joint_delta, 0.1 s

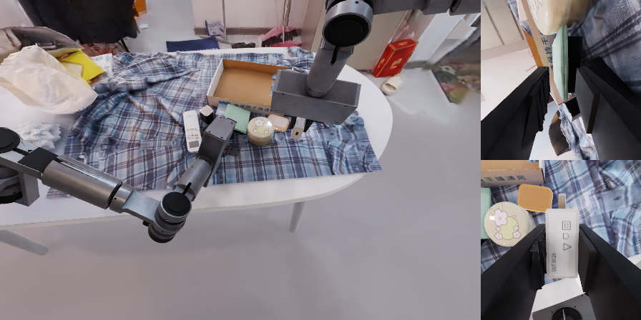R joints 64 75 -35 -69 102 71 89, 722 -146 110, 30 -7 -95, -26 -97 -1, 23. L joints -23 69 20 -96 0 83 -7, 754 27 52, 87 -26 -41, -31 35 -88, 26. Base. Head 0 60. Camera 372 -2 537, 51 -1 -86, -1 -100 0

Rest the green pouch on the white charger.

R500500500500500500500496 L498503502520501481500499 B500500500 E500499
